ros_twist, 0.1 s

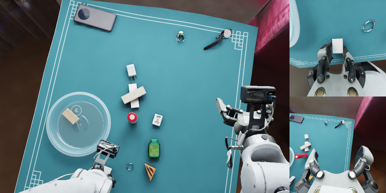R 454 -248 265, 79 12 -61, 14 -99 0, 121. L 153 110 19, -1 1 -100, -20 -98 0, 31. Camera 305 -8 948, 16 3 -99, 17 -99 0

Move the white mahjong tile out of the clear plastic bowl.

right_twist: {linear: {x: 0.000, y: 0.000, z: 0.000}, angular: {x: 0.00, y: 0.00, z: 0.00}}
right_gripper: {position: 0.121}
left_twist: {linear: {x: -0.019, y: 0.000, z: 0.008}, angular: {x: -0.02, y: 0.02, z: -0.03}}
left_gripper: {position: 0.012}
